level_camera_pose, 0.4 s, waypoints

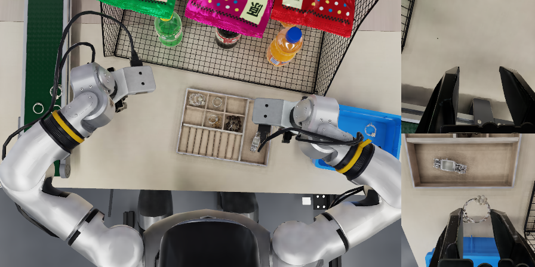R 180 767 91, -10 99 0, 17 2 99, 26. L -164 750 145, 7 100 4, 26 2 -97, 37. Camera 866, 0 100 9, 100 0 0
R545692273490599500517502599026 L459688286507600504526502403037

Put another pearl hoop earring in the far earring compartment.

R516695283493600499504501600016 L437684287516597515567500425037
